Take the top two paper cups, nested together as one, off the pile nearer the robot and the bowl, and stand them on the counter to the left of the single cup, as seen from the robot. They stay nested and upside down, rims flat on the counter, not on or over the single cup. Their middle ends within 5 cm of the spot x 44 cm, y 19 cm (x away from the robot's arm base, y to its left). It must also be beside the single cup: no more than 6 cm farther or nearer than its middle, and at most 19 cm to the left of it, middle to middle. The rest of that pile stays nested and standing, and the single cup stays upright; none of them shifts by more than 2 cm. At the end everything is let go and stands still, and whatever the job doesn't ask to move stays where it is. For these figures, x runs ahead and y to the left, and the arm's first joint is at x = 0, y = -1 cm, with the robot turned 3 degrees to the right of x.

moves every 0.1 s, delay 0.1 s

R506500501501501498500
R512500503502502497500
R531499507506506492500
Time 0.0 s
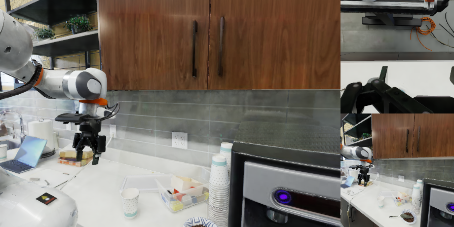C507 R421567397494598479412504547088e408481293

R550499511510509487500
R571498514514513481500
R584498514516516478500
R590497514518518476500
R593496513518518475500
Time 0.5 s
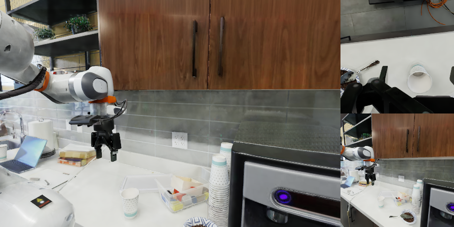C507 R441566404508599492419511558088e405482293

R593496513519518474500
R593496513518518474500
R590497513518518474500
R589497513517518474500
R586498514516517475500
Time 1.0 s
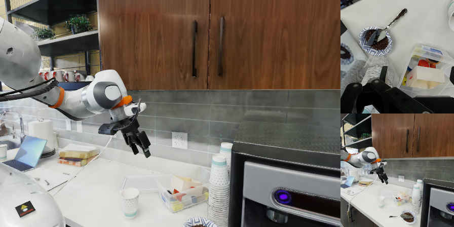C507 R475564412538592512439516578088e398482299

R583499515515517477500
R575500515514515480500
R568501515513513482500
R559500514511511484500
R553498514510510486500
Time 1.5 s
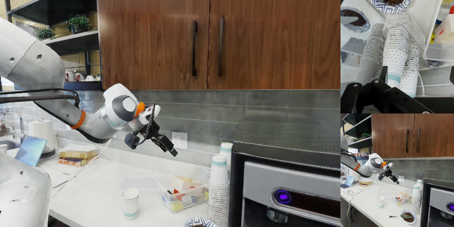C507 R504564417564575518459513591088e394481318

R548496514509509488500
R545495514509508488500
R543495513509508489500
R542495512508507489500
R543493511508508488500
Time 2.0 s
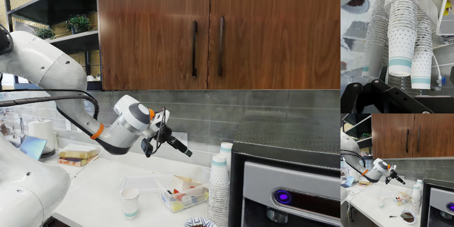C507 R520564421575563519471506596088e394482339

R543491510507508487500
R537491507506507487500
R530492505504506488500
R519493503502504491500
R511493502500502493500
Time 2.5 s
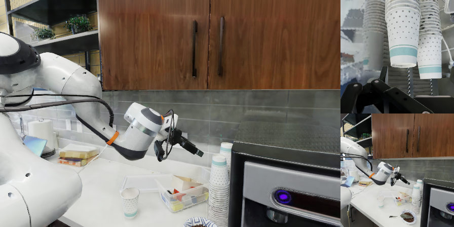C507 R532564425582554517480499598088e394489357

R506493503500501495500
R504493503500500496500
R505494503500500497500
R505495503
R505495503
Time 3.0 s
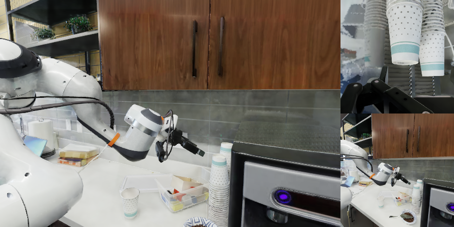C507 R533563425584552516481500598088e392492361

R505495502
R505495502
R505495502
R505495502
R505495502
R504496502
R502497502
R501498501
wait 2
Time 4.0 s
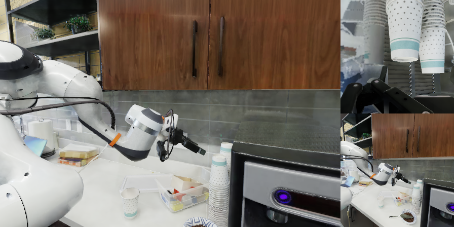C507 R535562425585550516481500598088e392493362

hold
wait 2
R505503499
R511506498
R526515497
R539522497
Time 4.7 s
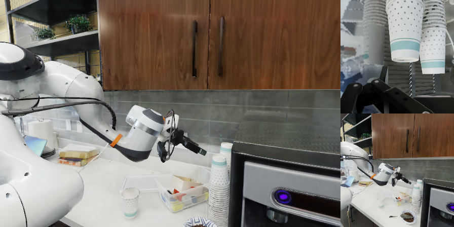C507 R536563425585550516481500598088e394494365

R548526499
R551526502
R545520506
R538514509
R527506511502500497500
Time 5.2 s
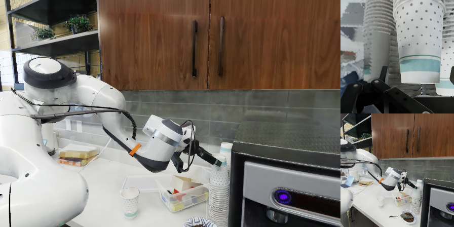C507 R552574423584552516481501598088e407500379

R519501512502500497500
R511496511502500497500
R506493510502500497500
R503490509502500498500
R502490508502500498500
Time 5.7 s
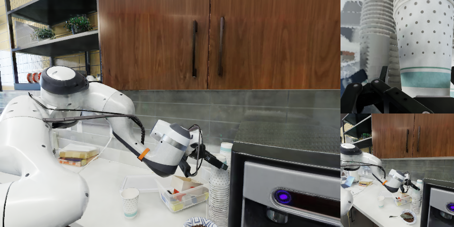C507 R557578425584551515481502598088e412505384

R502490507503500498500
R502490506503500498500
R502490506503500498500
R502490506
R502490506
R502490506
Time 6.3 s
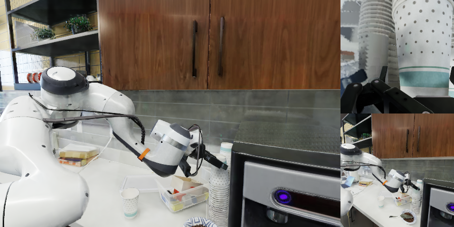C507 R558578425584551516481501598088e412505385

R501491505
R500494503
R499496501
R499497500
R499497500
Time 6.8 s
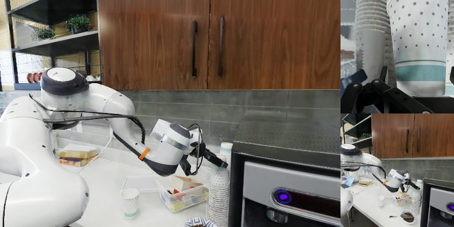C507 R558576426585550517481499598088e412506385

R499497500
R499497500
R499497500
R499498500
R499498500
R498498500
R498498500
R498498500
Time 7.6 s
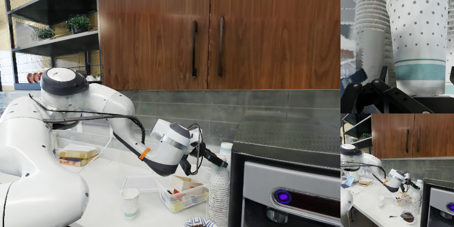C507 R558576427585549517481499598088e412506385

R499498499
R499499499
R499499499
R499499499499500500460
R499499499499500500460
R499499499499500500460
R499499498499500500460
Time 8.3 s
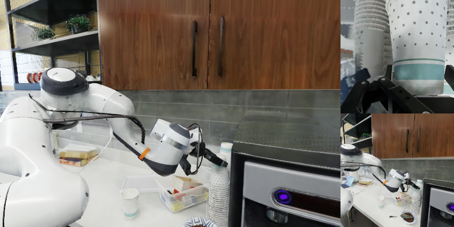C507 R558576427585549517480500598072e412506385

R499499498500501500460
R499499498500501500460
R499499498500501500460
R499499498500501500460
R499499498
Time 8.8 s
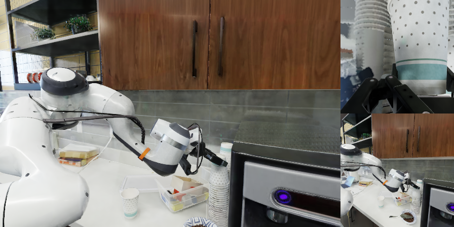C507 R558576427585549517480500598062e412506385

R499499498
R499499498
R499500498
R499495498
R499490498
R499474498
R499461498
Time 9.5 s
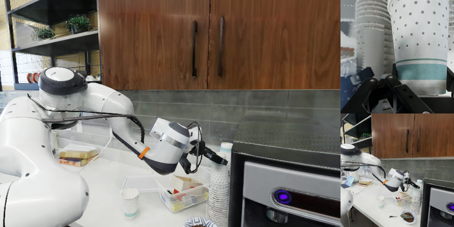C507 R558573427586548516481500598062e411505383

R498450499
R498445500500499504490
R497447500500498505490
R498451500500498506490
R491462500500497506490
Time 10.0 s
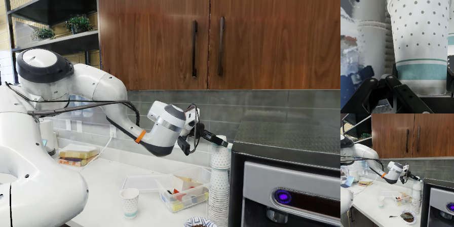C507 R558552427588545515483500599062e408494371

R485470501499497506490
R474483502499498505490
R466492502498498504490
R454502508498499503490
R446508513498499502490
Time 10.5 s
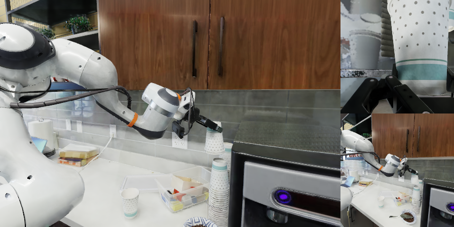C507 R550539428586548517481498598062e405484355

R433512518
R424511519
R418511517498502499490
R416511515498503498490
R417513512499504498490
